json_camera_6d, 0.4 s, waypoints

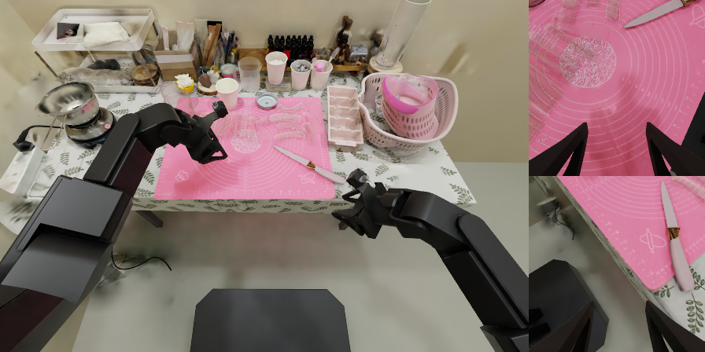R 182 72 551, -54 3 84, 59 -70 40, 50. L -123 -75 631, 48 21 85, 49 74 -46, 58. Base. Camera 594, 0 -50 -87
{"right": {"position": [0.182, 0.072, 0.551], "rotation": [-0.603, -0.713, -0.359, 0.591, -0.701, 0.400], "gripper": 0.050}, "left": {"position": [-0.123, -0.075, 0.631], "rotation": [0.724, -0.643, -0.251, 0.494, 0.737, -0.462], "gripper": 0.058}, "base": [0.000, 0.000, 0.000]}

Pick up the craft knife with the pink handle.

{"right": {"position": [0.182, 0.072, 0.551], "rotation": [-0.603, -0.713, -0.359, 0.591, -0.701, 0.400], "gripper": 0.050}, "left": {"position": [-0.123, -0.075, 0.631], "rotation": [0.724, -0.642, -0.253, 0.493, 0.738, -0.461], "gripper": 0.058}, "base": [0.019, -0.007, 0.000]}
